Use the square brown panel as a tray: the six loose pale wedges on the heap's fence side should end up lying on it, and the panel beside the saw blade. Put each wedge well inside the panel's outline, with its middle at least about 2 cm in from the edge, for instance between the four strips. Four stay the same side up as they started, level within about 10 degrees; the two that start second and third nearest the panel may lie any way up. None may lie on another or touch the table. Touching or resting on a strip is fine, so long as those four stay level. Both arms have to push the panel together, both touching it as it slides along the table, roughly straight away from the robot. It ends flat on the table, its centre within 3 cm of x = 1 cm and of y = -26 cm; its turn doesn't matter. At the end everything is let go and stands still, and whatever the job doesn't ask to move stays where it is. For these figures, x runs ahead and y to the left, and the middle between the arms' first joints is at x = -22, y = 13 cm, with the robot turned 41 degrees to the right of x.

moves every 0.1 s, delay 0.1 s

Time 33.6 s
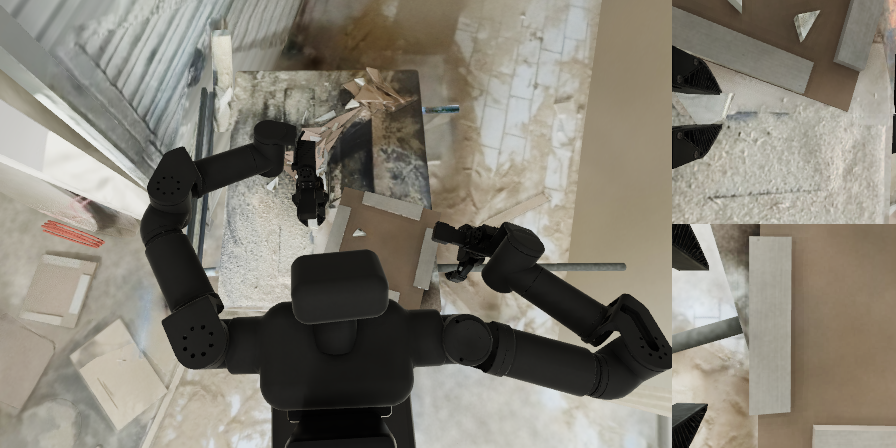C572 R576788318484599505529500596108e625697248 L479783342501594465400499497029e410699327

L531497484500496499490e508508502
L533499482500496499490
L533498482500497500490
L531497483500497500490
L531498484500496499490
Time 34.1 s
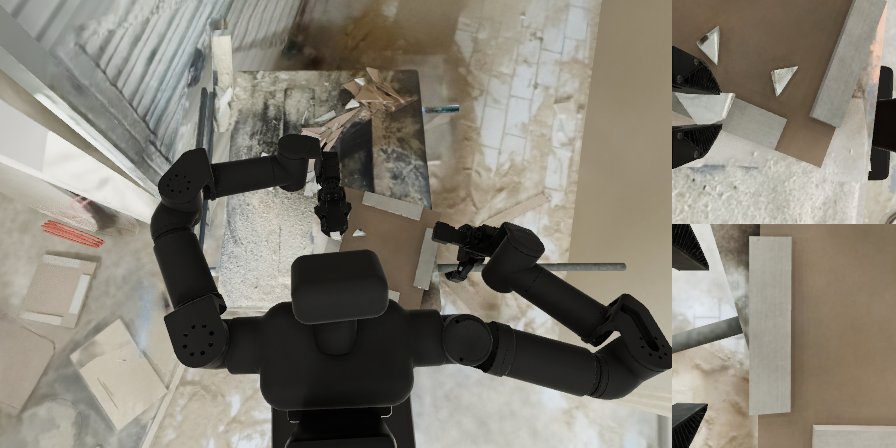C572 R576788318484599505529500596108e625697248 L495782334503594466401499489029e415701329

L531499483500496499490
L531501483499496500490e517512503
L519501488e511512501
L515506490499499499490
L515510493500498500490
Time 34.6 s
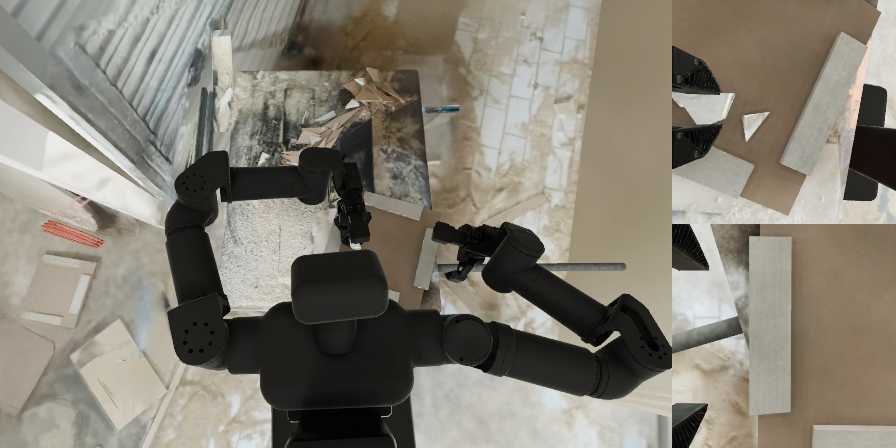C572 R576788318484599505529500596108e625697248 L508783327506594466402500482029e422704330

L515511492500498500490
L509508496
L503509498
L502510500e501512498
L501510499e500513497
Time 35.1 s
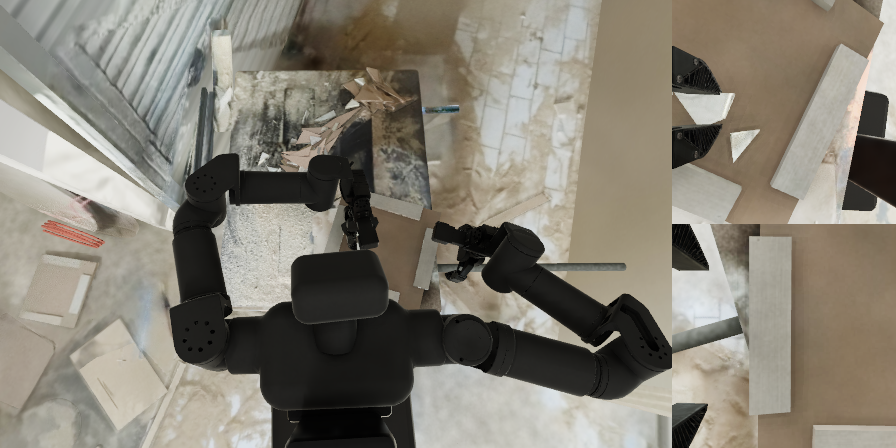C572 R576788318484599505529500596108e625697248 L512787325506594466402500480029e426707330

L502507498
L501506500
L501506501
L501507500
L501506499
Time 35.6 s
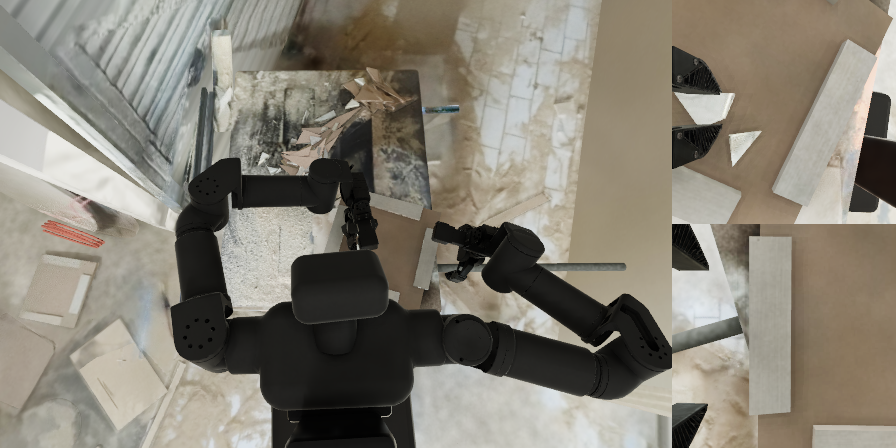C572 R576788318484599505529500596108e625697248 L513791325507594466402500480029e426711330

L501504499500500500517
L501502500500500500517e499508498
L501501501500500500515e499507498
L501500500499499499506
hold
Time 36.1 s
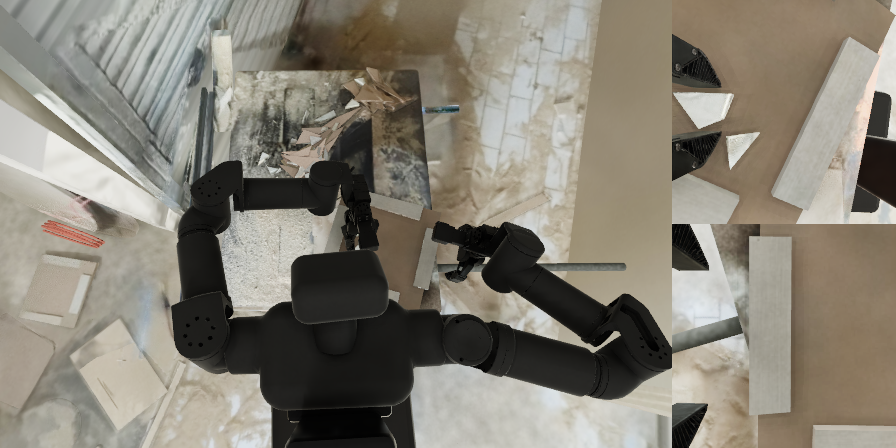C572 R576788318484599505529500596108e625697248 L513793324506594466402500480043e427713329

hold
hold
hold
L500488500
L500476500
L493473507502504500500
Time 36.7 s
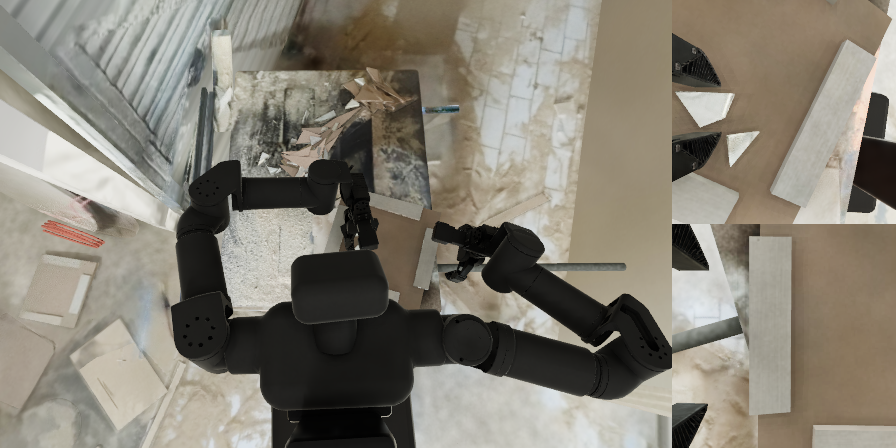C572 R576788318484599505529500596108e625697248 L513790324507593465402500480044e425712329

L485477512502508500500
L477487518502508500500
L474495523502508500500
L471499524502508500500e488500497
L471500523502507500500e489500497
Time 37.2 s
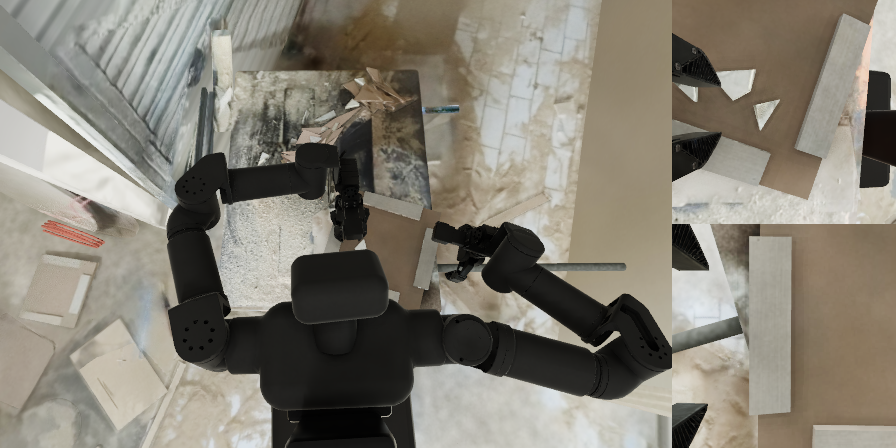C572 R576788318484599505529500596108e625697248 L503782331502594467400500494044e421707329

L471500522502507500500
L471500523502508501500
L471501523502508501500
L471501523502507500500
L470501523502507500500
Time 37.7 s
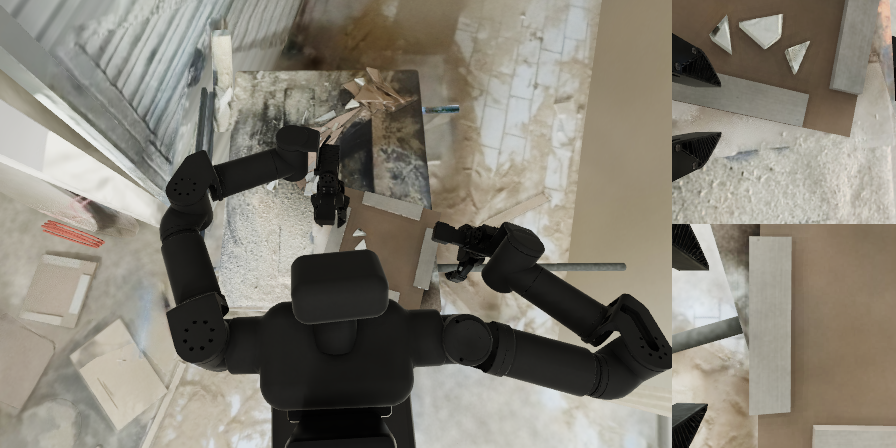C572 R576788318484599505529500596108e625697248 L489782342498595470400500509044e418706328

L470500523502508500500
L471500522502508500500
L470500523502507500500e502491502
L470500523502507500500e505490503
L470500524502508501500
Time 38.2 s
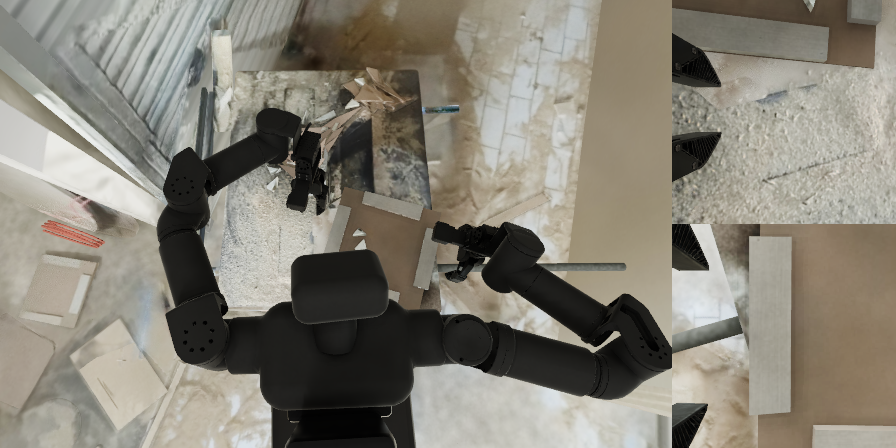C572 R576788318484599505529500596108e625697248 L474782353495596474403501524044e417705329

L471500523502508500500
L471501522502508500500
L472501522502507500500
L474501521501508499500
L476501520501507499500
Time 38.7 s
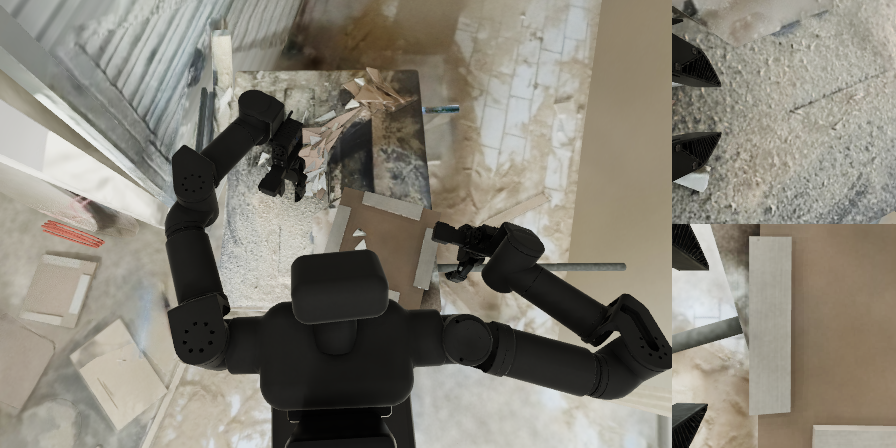C572 R576788318484599505529500596108e625697248 L459782364491597478408500540044e422703330

L479501517501505500500
L481496516500506500500e526447506
L482495514500506501500e524457504
L475494517501505502500e517467502
L475494517501505502500e511476501
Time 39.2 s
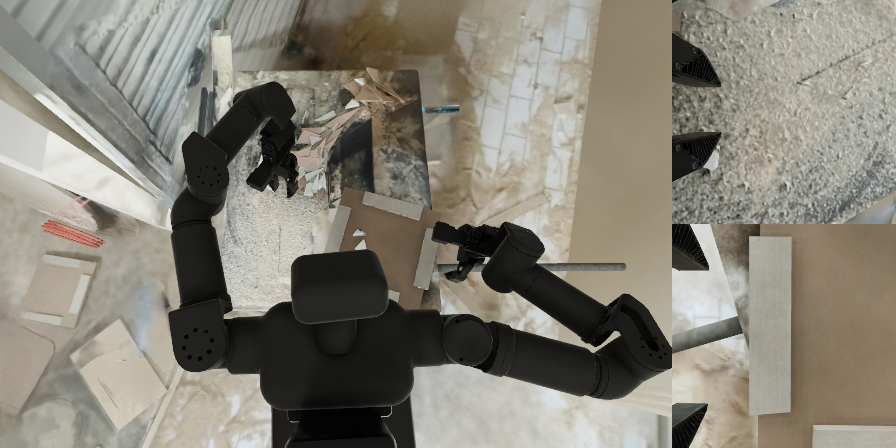C572 R576788318484599505529500596108e625697248 L454785369492598479411502546044e430694332

L481495514501504502500e507485500
L490498508501503501500
L494501504
L495501503501502500500
L495501504
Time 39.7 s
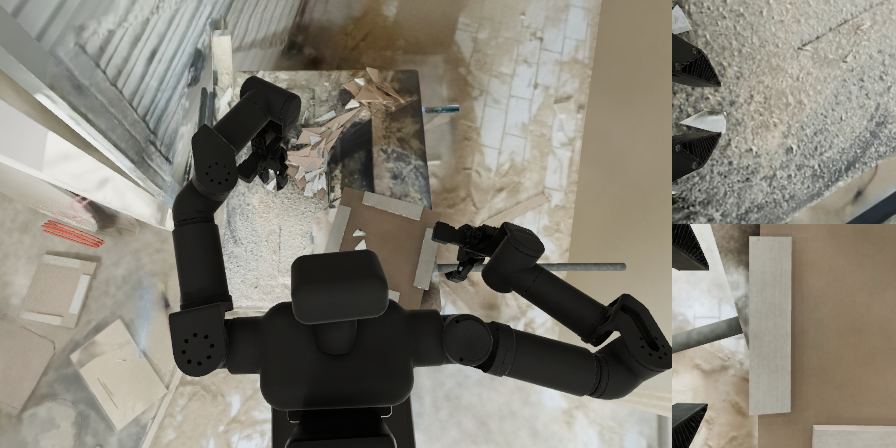C572 R576788318484599505529500596108e625697248 L447784374489598481414500550044e433689332

L495500504500502500500e503490500
L496500503e505489500
L494499503
L497500501
hold
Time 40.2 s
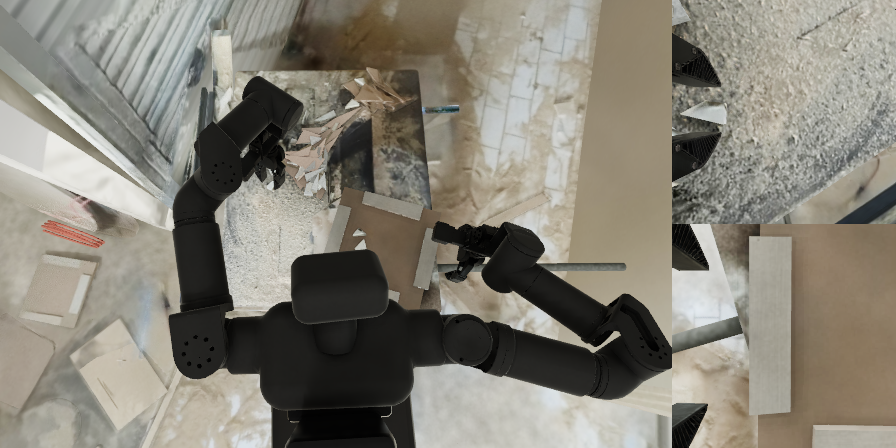C572 R576788318484599505529500596108e625697248 L445784375489598482415500552044e434687332

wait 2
L499510501
L499520501500501500500
L500524499
L501522498
L500515499
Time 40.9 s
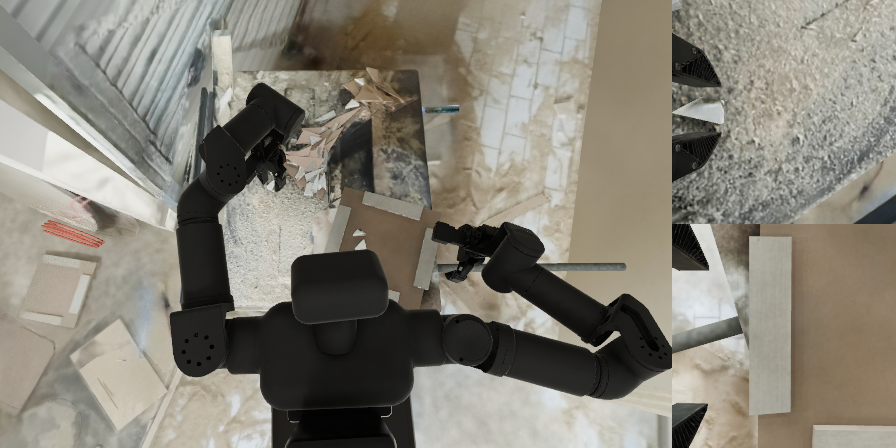C572 R576788318484599505529500596108e625697248 L445791376489598482415500553044e435690332

L499509499
L500504500500500500460
L500502500500500500460
L500501500500500500467
L501501499500500499482
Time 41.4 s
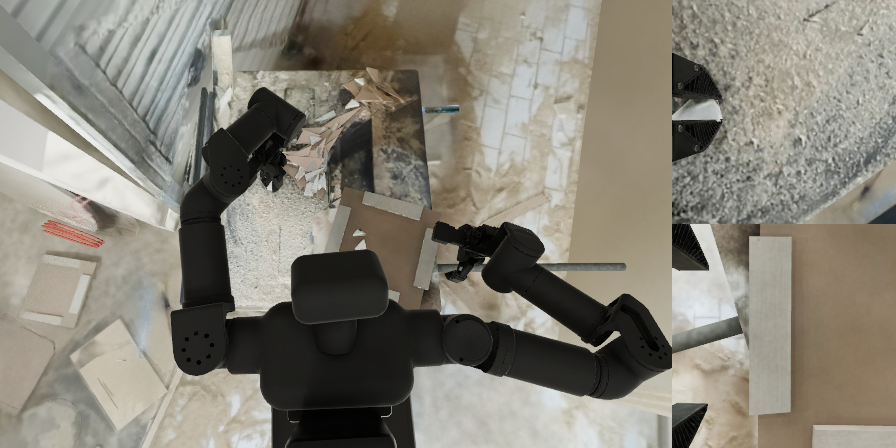C572 R576788318484599505529500596108e625697248 L445794376489598482415500553020e435692333

L501501499500500499482
L501501499500500500482
L501497499
L500493499
L500477500
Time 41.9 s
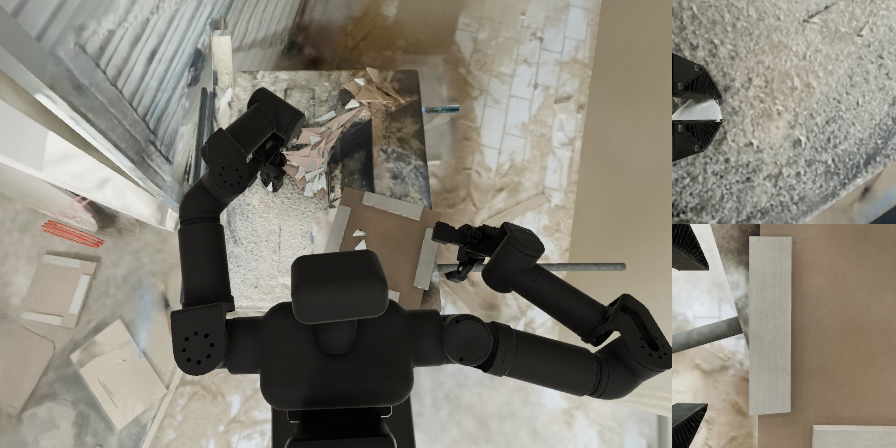C572 R576788318484599505529500596108e625697248 L445793375489598482415500553020e435691332

L499464502
L500474503e499478498
L500490502e501488499
L496499501
L498499501
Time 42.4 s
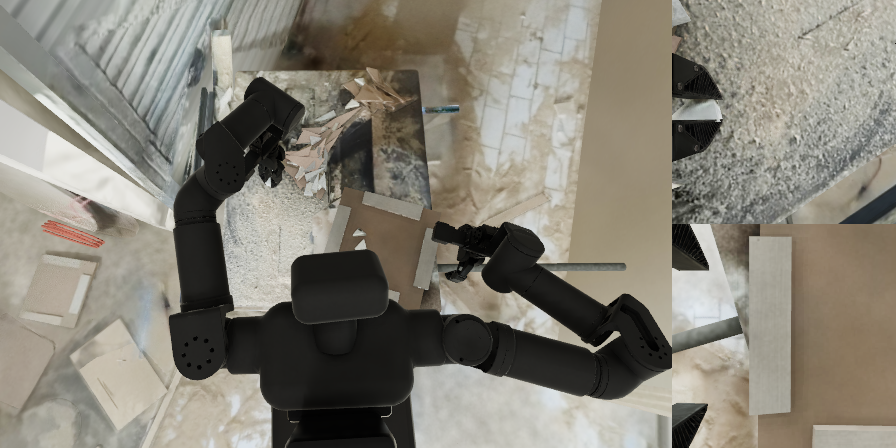C572 R576788318484599505529500596108e625697248 L445784375489598482415500553020e434685332

hold
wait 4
L512499491500496500490
L524497482500492500490
L526496480500491499490
L523497482500491500490
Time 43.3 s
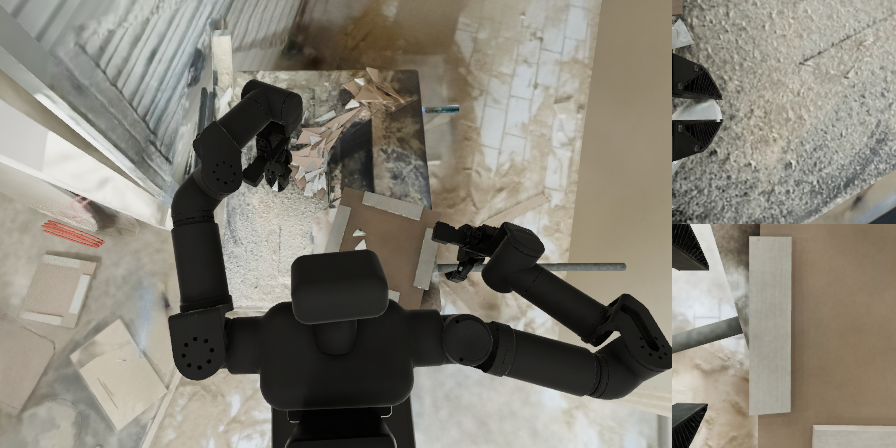C572 R576788318484599505529500596108e625697248 L452783371491598481411500546020e433684332

L523497480499491501490
L524497480500491501490
L525498482500491501490
L527498482500491501490e493495498
L528499484500492501490e490501499
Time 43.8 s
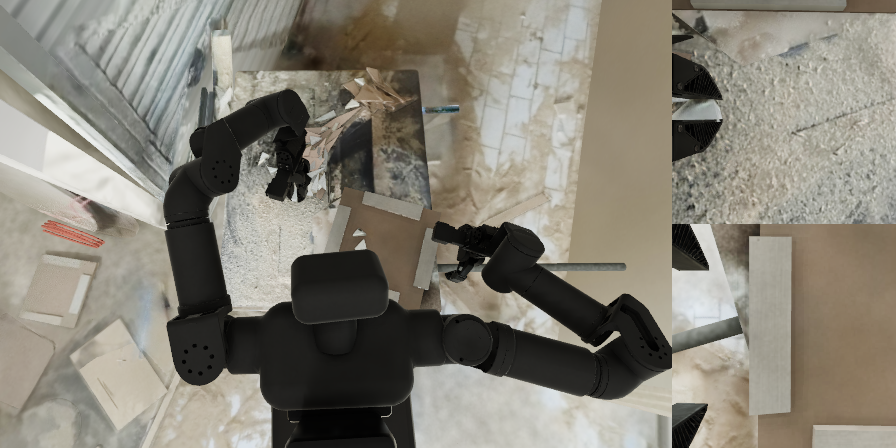C572 R576788318484599505529500596108e625697248 L466782361494598480404500530020e432676330

L533499483499491499490
L535499484499491500490
L533499486500492500490e499503501
L532500489500492500490e496510502
L537500488499491498490
